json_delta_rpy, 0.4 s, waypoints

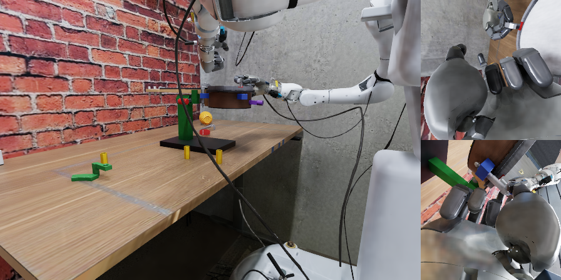R 447 -79 264, -2 98 -19, -100 -2 0, 10, tips -59 -153 225, -58 -170 224, -30 -140 134, -6 -137 139, 10 -146 127. L 497 -29 364, -31 -95 -1, 53 -17 -83, 29, tips -60 151 218, -58 190 218, -28 153 120, -7 157 116, 12 161 110. Camera 28 820 242, 52 -83 -22, -85 -53 0

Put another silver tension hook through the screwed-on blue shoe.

{"right": {"position": {"x": -0.2, "y": 1.1, "z": -12.3}, "rotation": {"roll": 0.1, "pitch": -0.1, "yaw": 0.2}, "grip": 0.00, "thumb": {"thumb_x": -0.1, "thumb_y": 0.1, "thumb_z": 0.0}, "middle": {"middle_x": 0.0, "middle_y": -0.1, "middle_z": -0.2}}, "left": {"position": {"x": 0.1, "y": 0.1, "z": 0.3}, "grip": 0.33, "thumb": {"thumb_x": 0.0, "thumb_y": 0.3, "thumb_z": -0.1}, "index": {"index_x": 0.2, "index_y": -0.6, "index_z": -0.1}, "middle": {"middle_x": 0.0, "middle_y": 0.1, "middle_z": -0.1}, "ring": {"ring_x": 0.0, "ring_y": -0.1, "ring_z": 0.1}}}
